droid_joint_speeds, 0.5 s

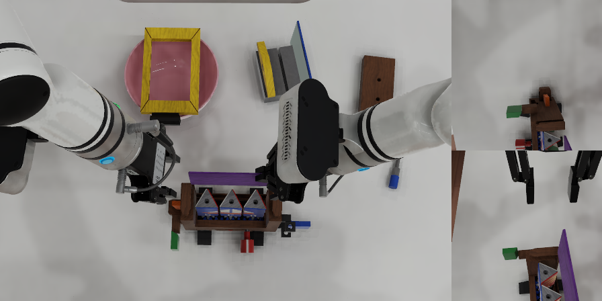R joints 51 85 -122 -81 -90 -69 135, 341 -44 203, 1 50 -86, 100 -2 0, 2. L joints -72 -70 139 88 -101 -70 215, 328 76 253, -2 -28 -96, 100 -8 0, 36. Camera 165 5 950, 27 0 -96, 0 -100 0

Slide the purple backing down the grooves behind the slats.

[0.00, 0.07, -0.02, 0.12, 0.00, 0.02, -0.10, 1.00, 0.00, 0.00, 0.00, 0.00, 0.00, 0.00, 0.00, 0.43]
